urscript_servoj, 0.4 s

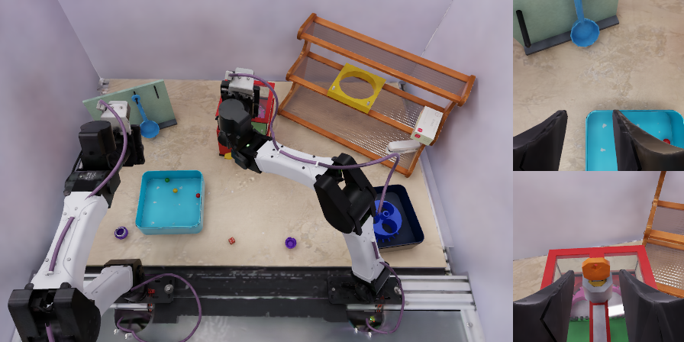R joints 49 120 92 31 59 -1, 478 23 271, 99 -17 1, -17 -98 -3, 44. L joints 2 58 48 -20 0 2, 328 318 216, 86 3 -51, 3 -100 -2, 45. Camera -155 3 963, 48 -2 -88, 0 -100 2
servoj([0.8547, 2.0920, 1.6070, 0.5346, 1.0286, -0.0114]) # right
rq_move(128) # right
servoj([0.0317, 1.0198, 0.8336, -0.3436, -0.0079, 0.0266]) # left
rq_move(127) # left

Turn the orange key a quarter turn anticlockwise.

servoj([0.8291, 2.1195, 1.6422, 0.4938, 0.9871, -0.0086]) # right
rq_move(126) # right
servoj([0.0305, 1.0177, 0.8348, -0.3422, -0.0109, 0.0269]) # left
